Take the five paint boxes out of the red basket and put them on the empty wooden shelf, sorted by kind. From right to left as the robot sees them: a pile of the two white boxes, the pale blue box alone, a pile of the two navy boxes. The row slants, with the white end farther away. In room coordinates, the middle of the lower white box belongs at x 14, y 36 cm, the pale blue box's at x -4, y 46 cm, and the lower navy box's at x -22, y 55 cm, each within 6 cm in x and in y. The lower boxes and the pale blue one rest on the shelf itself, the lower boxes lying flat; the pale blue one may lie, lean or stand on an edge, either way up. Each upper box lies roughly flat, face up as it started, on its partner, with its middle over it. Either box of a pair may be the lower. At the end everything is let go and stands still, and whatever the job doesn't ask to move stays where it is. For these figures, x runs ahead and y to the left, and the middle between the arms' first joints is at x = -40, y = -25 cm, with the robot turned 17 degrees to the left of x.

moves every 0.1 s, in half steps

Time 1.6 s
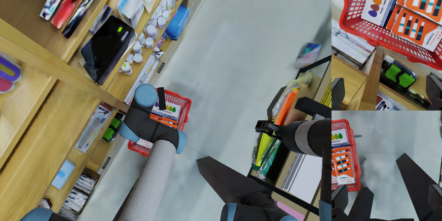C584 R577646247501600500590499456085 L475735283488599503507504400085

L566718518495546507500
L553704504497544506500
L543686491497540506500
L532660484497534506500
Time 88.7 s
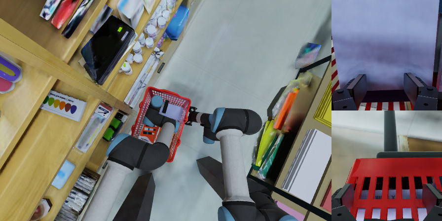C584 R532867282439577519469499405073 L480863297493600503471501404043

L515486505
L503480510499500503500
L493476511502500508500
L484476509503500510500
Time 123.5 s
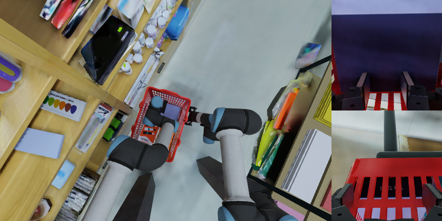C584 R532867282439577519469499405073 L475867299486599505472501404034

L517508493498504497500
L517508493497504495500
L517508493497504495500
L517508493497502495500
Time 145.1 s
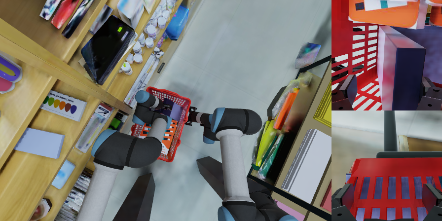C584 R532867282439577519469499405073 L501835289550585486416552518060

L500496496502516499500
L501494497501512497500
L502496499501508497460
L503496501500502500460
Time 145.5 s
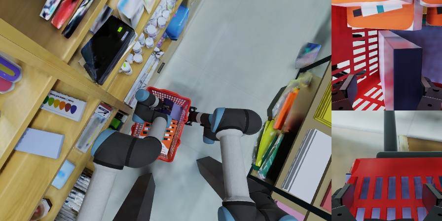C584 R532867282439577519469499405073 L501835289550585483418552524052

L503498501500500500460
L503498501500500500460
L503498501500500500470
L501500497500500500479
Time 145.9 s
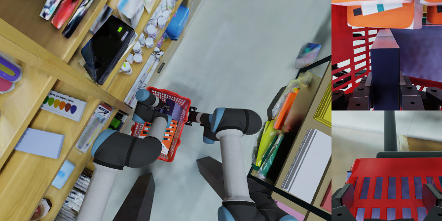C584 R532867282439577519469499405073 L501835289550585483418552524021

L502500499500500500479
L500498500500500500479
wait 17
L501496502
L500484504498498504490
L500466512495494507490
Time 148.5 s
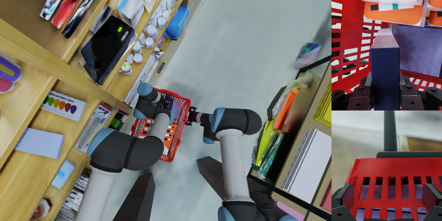C584 R532867282439577519469499405073 L500819293540590481410542511021

L486368515486476531490
L479350507485472534490
L474334499484468537490
L468320488486468540490
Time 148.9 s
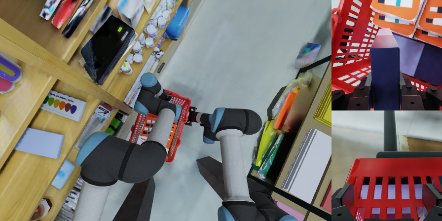C584 R532867282439577519469499405073 L496791295523595478403522491021

L459308473490466543490
L448296458492464546490
L438290441496464549490
L430286427498464549490
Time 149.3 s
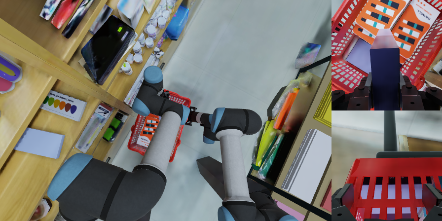C584 R532867282439577519469499405073 L486754287500597477405492469021

L419286411503464549490
L409288398507462552490
L399294385509464552490
L393302375514466552490
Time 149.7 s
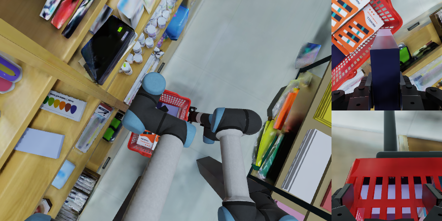C584 R532867282439577519469499405073 L469716268474594478422466447021

L387314367517468550490
L380328364522470550490
L376344361525472548490
L375360362528474544490
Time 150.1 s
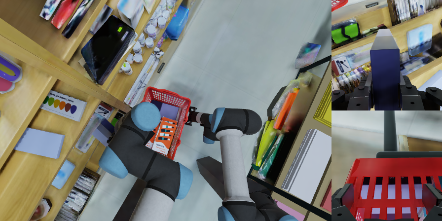C584 R532867282439577519469499405073 L447685243450585484447455429021

L377376366531478542490
L378392372532482539490
L385410380531484538490
L391428390531486533490
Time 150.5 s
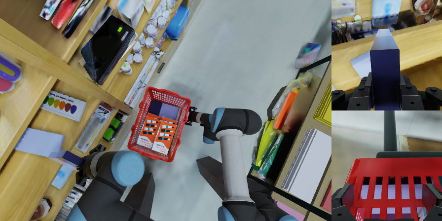C584 R532867282439577519469499405073 L425666220432573492467460415021

L398442399531488530490
L406454409532492528490
L416464422530494524490
L427474433526496522490
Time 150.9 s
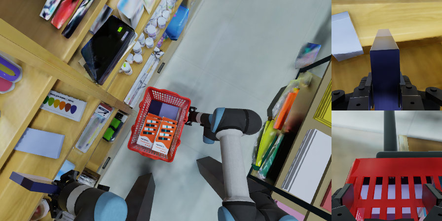C584 R532867282439577519469499405073 L409657204421561502477473406021

L437484446523498517490
L450490457520500514490
L460494467516500512490
L473496477510500510490
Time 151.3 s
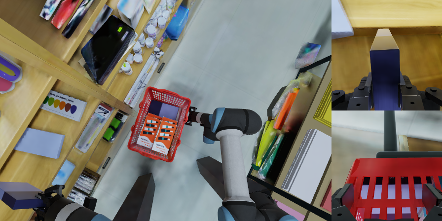C584 R532867282439577519469499405073 L400655196416553508480484403021

L483498487506500506490
L493500495
hold
hold
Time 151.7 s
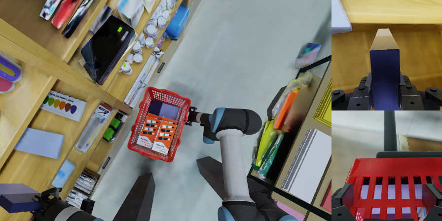C584 R532867282439577519469499405073 L398655195415552510480485403021

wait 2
L499502503500498500490
L499506510505496501490
L498514520514492501490
L496520530523486500490
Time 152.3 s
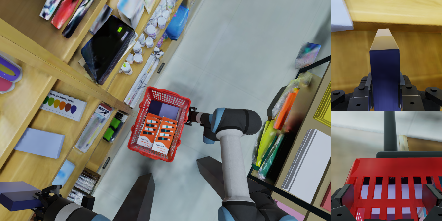C584 R532867282439577519469499405073 L398656197415551510483490402021

L491528537530482499490
L485536543535476501490
L479544547540474502490
L472550548546470504490
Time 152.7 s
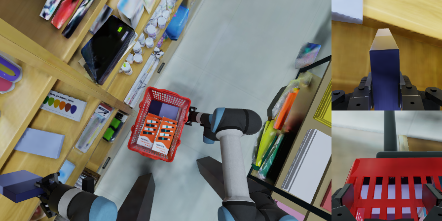C584 R532867282439577519469499405073 L395663205413549508498513401021

L464556546550470503490
L455560542555468503490
L447564535556466505490
L437564527560464507490
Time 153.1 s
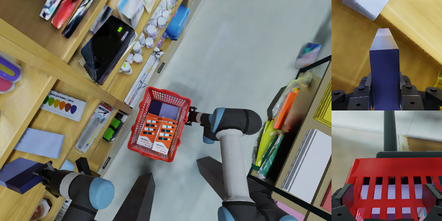C584 R532867282439577519469499405073 L387674213410544506516546413021

L431566517561464509490
L427564505562466511490
L425564494559466510490
L426560483557468511490
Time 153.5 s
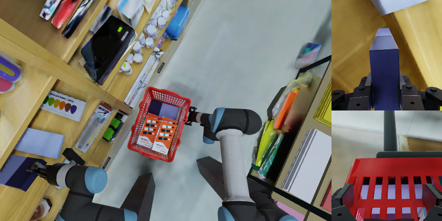C584 R532867282439577519469499405073 L374685213407536502529576441021

L427556473555468512490
L431550464554470513490
L435544459550472515490
L440538456545476514490
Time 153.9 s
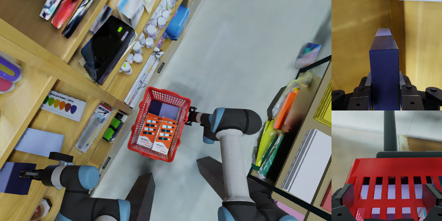C584 R532867282439577519469499405073 L361694207404529495529592475021

L449532455540480514490
L457528458534482511490
L467522463528486509490
L474516471520490507490
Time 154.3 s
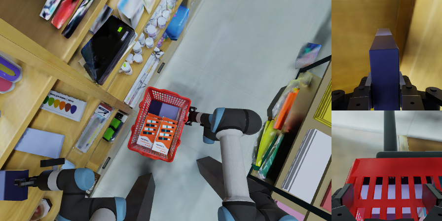C584 R532867282439577519469499405073 L354699200403524490524597498021

L485508481512494505490
L493504492505498501490
hold
hold
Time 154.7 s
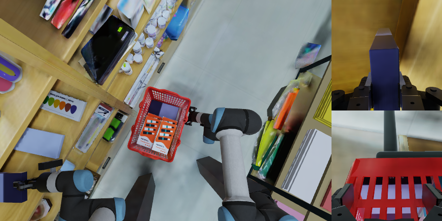C584 R532867282439577519469499405073 L353699198403523490523597502021

hold
hold
L498508501
L496514500
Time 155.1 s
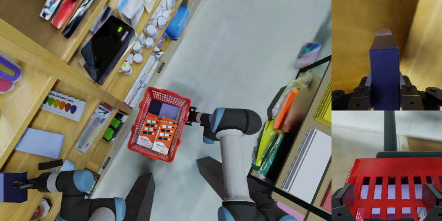C584 R532867282439577519469499405073 L352700198403523490523597502021

L495520499
L495520499500498500490
L496522500
L494522501
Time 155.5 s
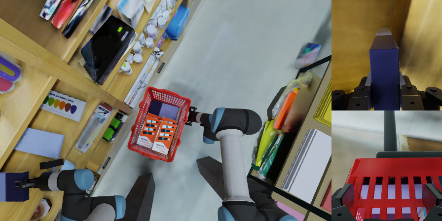C584 R532867282439577519469499405073 L352704198403523489523597502021

L496518500
L498512501
L501508502
L499508503
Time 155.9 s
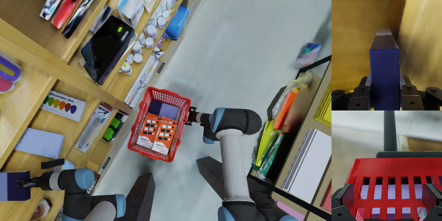C584 R532867282439577519469499405073 L351706197403523489523597502021

L494510501500500493518
L491510501503500485518
L491512501502500476532
L494514501505500472525
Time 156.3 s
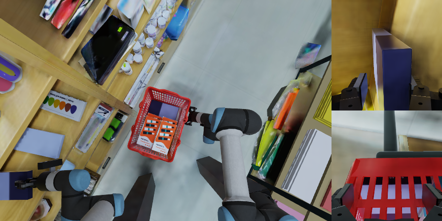C584 R532867282439577519469499405073 L350708197406533489533594503045

L500514504503500473516
L507514505504500475500
L515510505503500482500
L516508504504500486500
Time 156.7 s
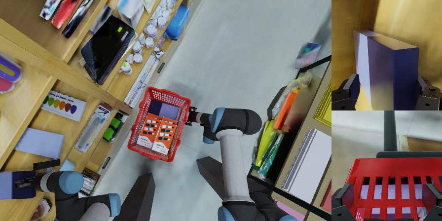C584 R532867282439577519469499405073 L351711197412546490546589505055

L519502505501500495500
L521500504
L521498504
L521498504
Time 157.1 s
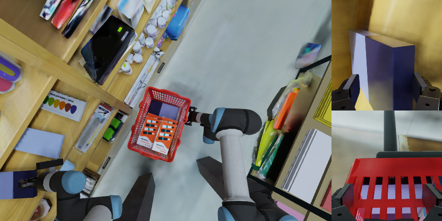C584 R532867282439577519469499405073 L355711198413548489548588505055

L521496504
L523496503
L524496502
L527496503
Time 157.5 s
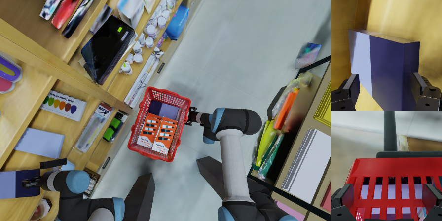C584 R532867282439577519469499405073 L359711198413548490548588505055

L527490498
L524486493
L522482490
L522482490
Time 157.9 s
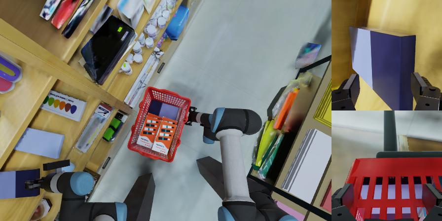C584 R532867282439577519469499405073 L363708197413548490548588505055

L524482489502500499495
L524484489502500499495
L524484489502500499493
L522482490
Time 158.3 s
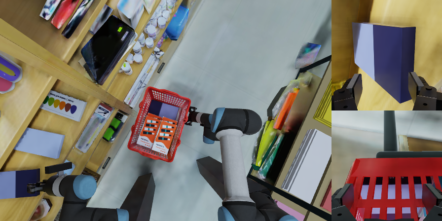C584 R532867282439577519469499405073 L367705195413548490548588505049

L521482488
L521482488
L522484490
L522484490
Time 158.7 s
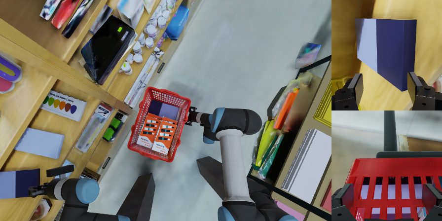C584 R532867282439577519469499405073 L370702193413548490548588505048

L524484489500500500495
L523484487500500500495
L515488494500500500495
L507496496
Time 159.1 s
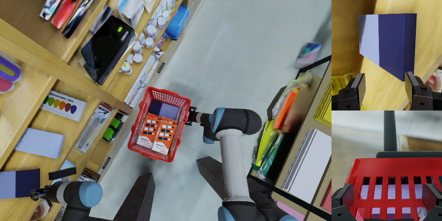C584 R532867282439577519469499405073 L373700192413548490547588505043

hold
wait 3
L503502505499502498500
L509504516495504496500
L518510531491508492500
